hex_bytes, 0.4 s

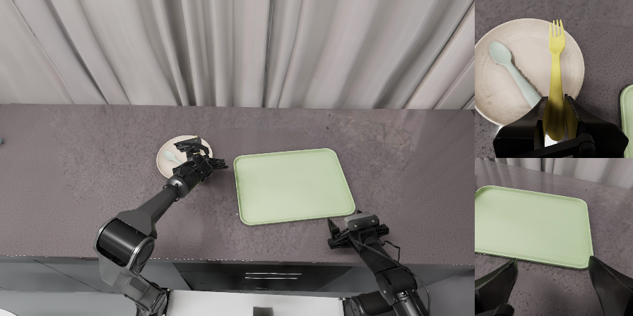R 305 777 320, -17 49 86, 97 -10 24, 82. L -123 808 520, -11 81 57, 98 -2 21, 18. Camera 878, 0 83 56, 100 0 0

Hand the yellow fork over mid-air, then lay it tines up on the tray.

8FE6BB8D79F869864B3EF71C8677485E47D0AF1DBC
